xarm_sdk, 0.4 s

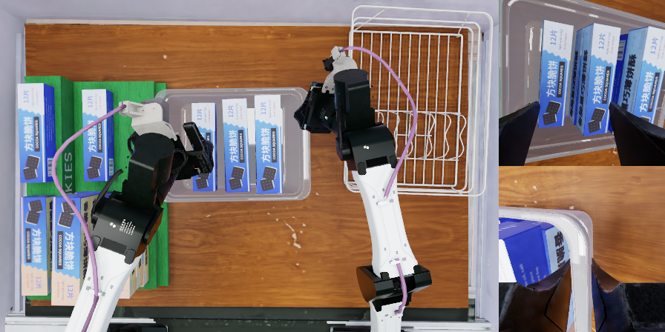R 559 -110 109, 43 39 -81, 3 -91 -42, 17. L 476 122 202, 61 -20 -76, 12 -93 34, 75. Camera 452 8 971, -2 0 -100, 2 -100 0
right.set_servo_cartesian([559.1, -109.5, 109.4, -152.7, -23.9, -10.0])
right.set_gripper_position(171)
left.set_servo_cartesian([476.4, 122.0, 201.7, 156.0, -33.2, 21.1])
left.set_gripper_position(741)

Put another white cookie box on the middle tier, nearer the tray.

right.set_servo_cartesian([561.0, -110.4, 105.7, -153.2, -24.0, -10.2])
right.set_gripper_position(0)
left.set_servo_cartesian([477.0, 46.3, 185.6, 163.8, -37.2, 15.3])
left.set_gripper_position(748)
